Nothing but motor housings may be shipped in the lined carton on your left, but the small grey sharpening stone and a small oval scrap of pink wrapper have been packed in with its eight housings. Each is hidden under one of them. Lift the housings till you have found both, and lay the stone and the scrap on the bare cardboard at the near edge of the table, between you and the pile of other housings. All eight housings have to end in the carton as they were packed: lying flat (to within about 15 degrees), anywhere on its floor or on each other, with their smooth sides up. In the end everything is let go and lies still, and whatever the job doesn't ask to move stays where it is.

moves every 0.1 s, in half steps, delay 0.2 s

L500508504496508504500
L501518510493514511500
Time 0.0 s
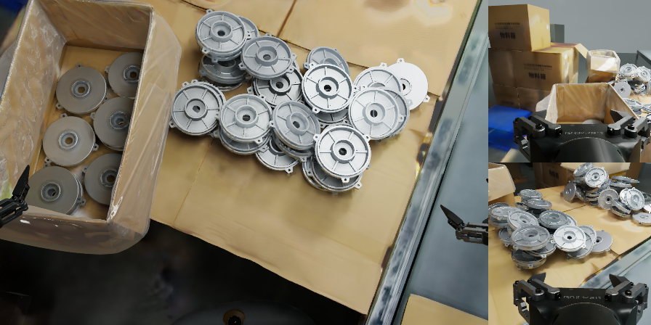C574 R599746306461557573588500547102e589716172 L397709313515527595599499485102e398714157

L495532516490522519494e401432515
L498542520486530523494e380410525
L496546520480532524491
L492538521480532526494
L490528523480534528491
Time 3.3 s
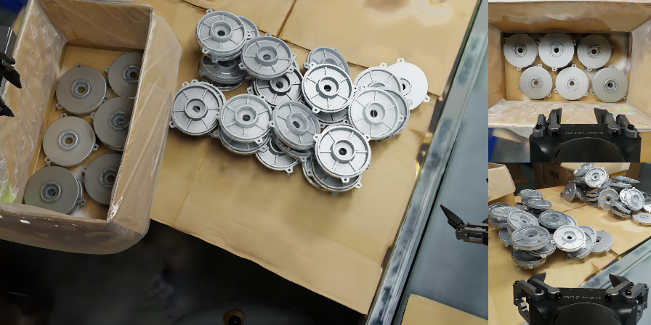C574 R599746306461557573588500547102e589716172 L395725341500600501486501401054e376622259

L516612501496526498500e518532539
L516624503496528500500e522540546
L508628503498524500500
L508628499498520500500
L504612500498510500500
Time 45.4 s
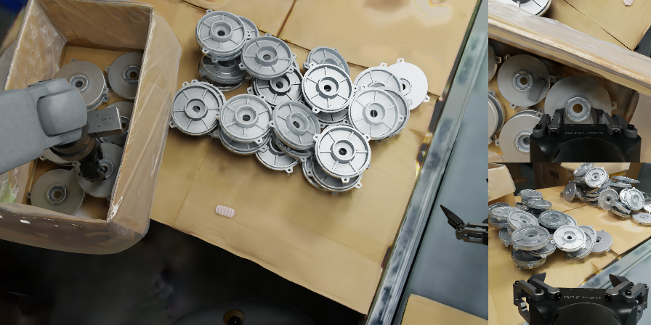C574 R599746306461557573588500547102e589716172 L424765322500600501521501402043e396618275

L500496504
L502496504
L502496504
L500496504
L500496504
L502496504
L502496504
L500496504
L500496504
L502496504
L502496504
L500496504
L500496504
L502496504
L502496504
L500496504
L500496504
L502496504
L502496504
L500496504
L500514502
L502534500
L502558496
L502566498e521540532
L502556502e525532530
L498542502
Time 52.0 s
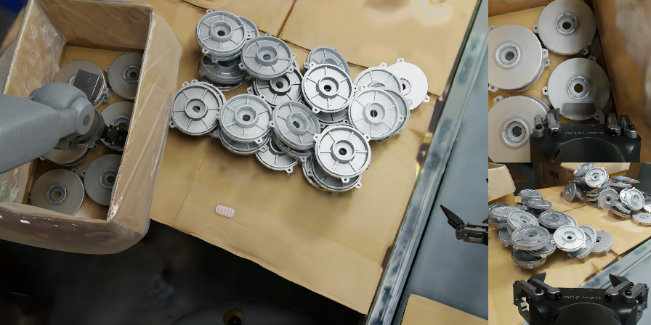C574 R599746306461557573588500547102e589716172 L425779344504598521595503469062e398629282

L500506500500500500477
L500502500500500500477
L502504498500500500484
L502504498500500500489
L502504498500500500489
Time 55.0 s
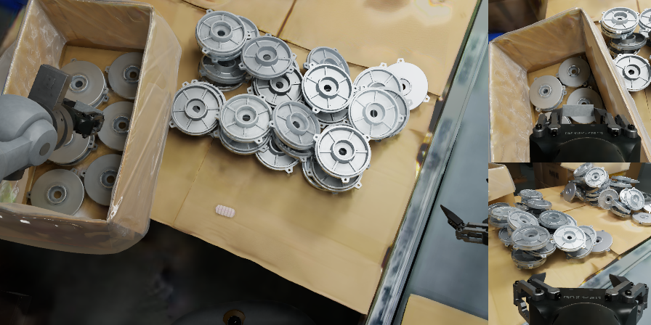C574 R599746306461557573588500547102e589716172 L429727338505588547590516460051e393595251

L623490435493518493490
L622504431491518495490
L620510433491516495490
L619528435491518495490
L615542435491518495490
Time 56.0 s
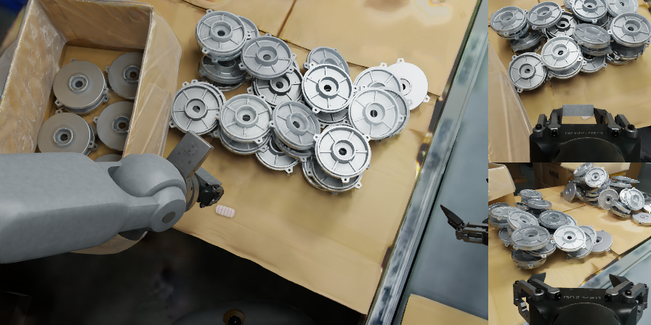C574 R599746306461557573588500547102e589716172 L485740307519594529576505435051e414600269

L572610469491512507490e554618589
L565612468489512507490e537638581
L567614468487512507490
L547604484492506505490
L524598498e503622534
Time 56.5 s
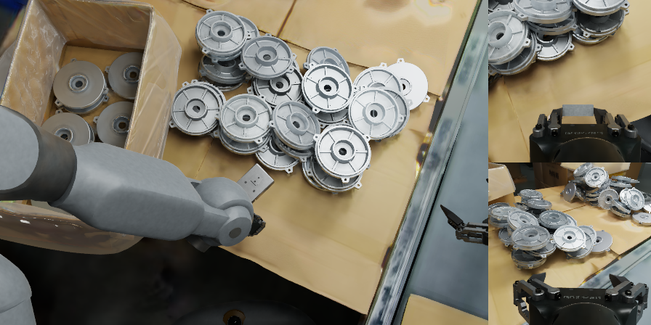C574 R599746306461557573588500547102e589716172 L502769297514598516567503426051e427626289

L502578504e468616523
L504558498
L507528505
L502516504e472546501
L500508502500500500514e464546499
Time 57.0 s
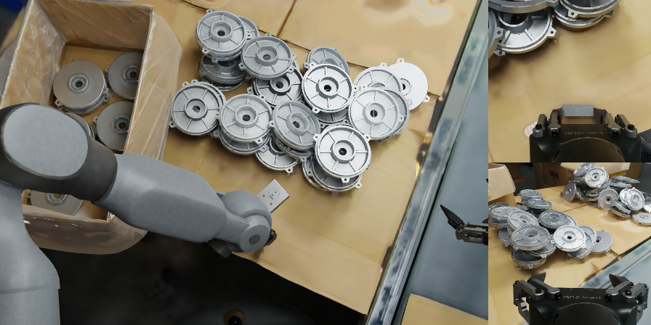C574 R599746306461557573588500547102e589716172 L505786297513598516566503425051e429648295

L502504498500498498514
L502500500500500498511
hold
hold
hold
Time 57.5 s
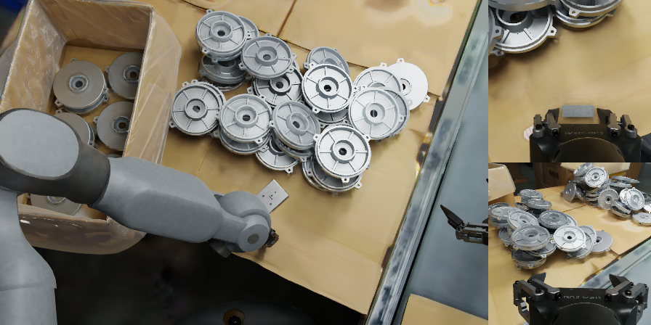C574 R599746306461557573588500547102e589716172 L505787297514598516567502425064e426652295

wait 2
L500480498
L500460498
L495428494
L489410487e457456486
L488406481e452458484
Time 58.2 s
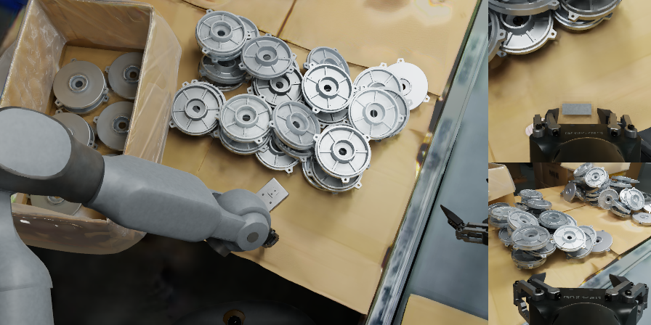C574 R599746306461557573588500547102e589716172 L504779296514598515567502426064e423648294

L488412475
L490432481
L493452487
L495478492
L498490498
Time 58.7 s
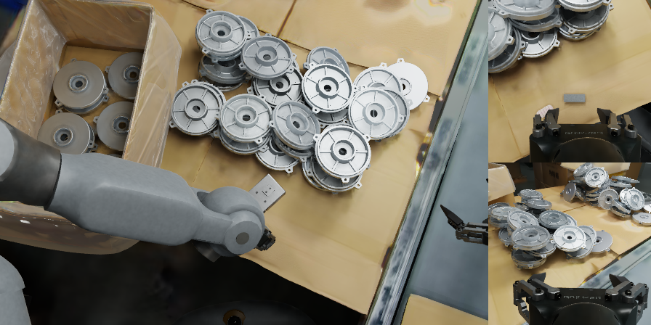C574 R599746306461557573588500547102e589716172 L502761291514598515567502426064e415638291

hold
hold
hold
hold
hold
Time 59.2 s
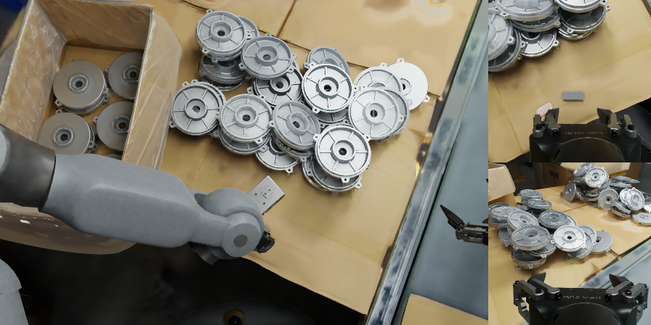C574 R599746306461557573588500547102e589716172 L501759291514598515567502425064e414636290

hold
hold
hold
hold
hold
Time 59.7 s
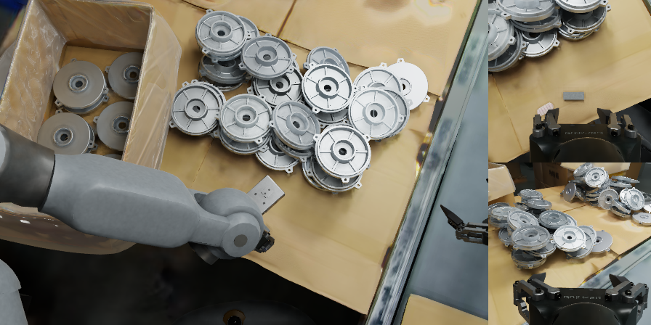C574 R599746306461557573588500547102e589716172 L501759291514598515567502425064e414636290

hold
hold
hold
hold
hold
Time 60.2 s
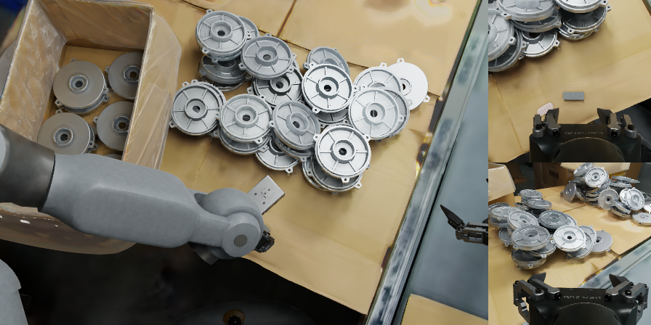C574 R599746306461557573588500547102e589716172 L501759291514598515567502425064e414636290

done
